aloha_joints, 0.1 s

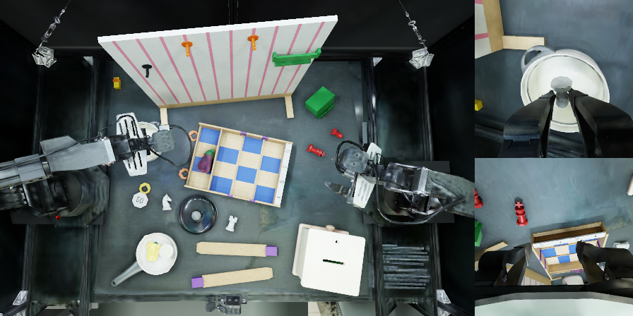R joints -16 -51 65 1 41 7, 55 -265 132, 15 54 -83, -92 37 8, 59. L joints 22 -16 46 16 51 4, 143 243 92, 26 -8 -96, -96 -16 -24, 12. Camera 15 -2 855, 11 -1 -99, 0 -100 1
[0.382, -0.284, 0.797, 0.272, 0.897, 0.070, 0.20, -0.283, -0.893, 1.139, 0.017, 0.711, 0.129, 1.00]

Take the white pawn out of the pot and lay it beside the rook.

[0.271, -0.237, 0.680, 0.240, 0.977, -0.005, 0.00, -0.283, -0.893, 1.139, 0.017, 0.711, 0.129, 1.00]
